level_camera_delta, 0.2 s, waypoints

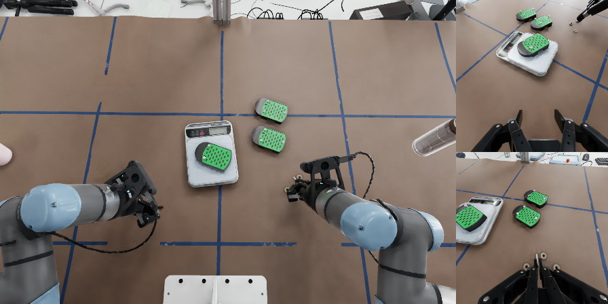R 208 741 170, -13 88 45, 97 2 25, 6. L -196 731 127, 31 93 21, 57 0 -82, 71. Camera 786, 1 94 33, 100 -1 0

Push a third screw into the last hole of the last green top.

R440473519472560501494 L500500500
